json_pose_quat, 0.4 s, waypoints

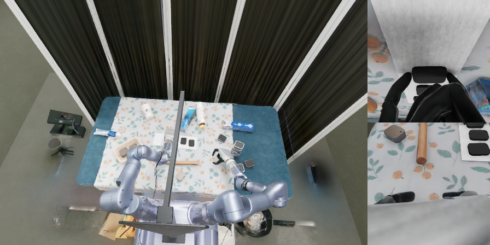R 372 -208 48, -7 76 -64, 100 6 -4, 44, tips -14 90 125, -25 127 141, -30 80 93, -38 85 71, -52 85 59. L 502 59 13, 1 -50 -87, 100 1 0, 53, tips 24 86 124, 42 131 138, 34 78 80, 43 82 63, 56 84 49. Camera -140 -34 1329, 52 3 -86, 7 -100 1
{"right": {"position": [0.372, -0.208, 0.048], "rotation": [0.320, -0.630, -0.652, -0.275], "gripper": 0.044, "thumb": [-0.014, 0.090, 0.125], "index": [-0.025, 0.127, 0.141], "middle": [-0.030, 0.080, 0.093], "ring": [-0.038, 0.085, 0.071], "little": [-0.052, 0.085, 0.059]}, "left": {"position": [0.502, 0.059, 0.013], "rotation": [0.186, 0.678, 0.688, -0.181], "gripper": 0.053, "thumb": [0.024, 0.086, 0.124], "index": [0.042, 0.131, 0.138], "middle": [0.034, 0.078, 0.080], "ring": [0.043, 0.082, 0.063], "little": [0.056, 0.084, 0.049]}}

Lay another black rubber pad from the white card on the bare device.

{"right": {"gripper": 0.042}, "left": {"position": [0.500, 0.059, 0.010], "rotation": [0.186, 0.678, 0.687, -0.184], "gripper": 0.039, "thumb": [0.023, 0.087, 0.123]}}
